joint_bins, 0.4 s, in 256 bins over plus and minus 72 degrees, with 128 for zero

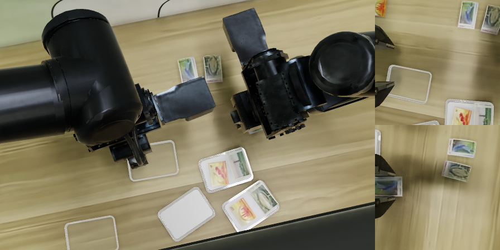R joints -54 -41 97 -102 -130 24 -64, 302 -114 51, 4 1 -100, 13 -99 0, 29. L joints -67 26 -104 -102 72 73 10, 302 88 54, 1 1 -100, -99 -15 -1, 49. Camera 158 25 897, 18 -4 -98, -20 -98 0

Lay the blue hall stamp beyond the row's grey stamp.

126 133 122 147 125 134 133 58 142 120 140 135 162 133 170 116
